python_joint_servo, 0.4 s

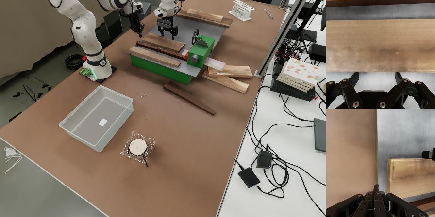R joints 36 -20 50 -161 -4 151 -2, 98 -157 127, 31 1 -95, 95 2 31, 0. L joints -60 30 -6 -100 3 129 23, 286 -73 115, 1 0 -100, -100 -1 -1, 87. Camera 862 -1145 868, -30 52 -80, 87 49 -1
right.servo_j([0.629, -0.344, 0.872, -2.818, -0.073, 2.628, -0.035])
right.gripper.move(0.000)
left.servo_j([-1.051, 0.528, -0.103, -1.747, 0.048, 2.260, 0.400])
left.gripper.move(0.087)

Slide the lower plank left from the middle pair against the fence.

right.servo_j([0.629, -0.344, 0.872, -2.819, -0.073, 2.629, -0.035])
left.servo_j([-1.065, 0.613, -0.103, -1.618, 0.046, 2.210, 0.380])
left.gripper.move(0.088)
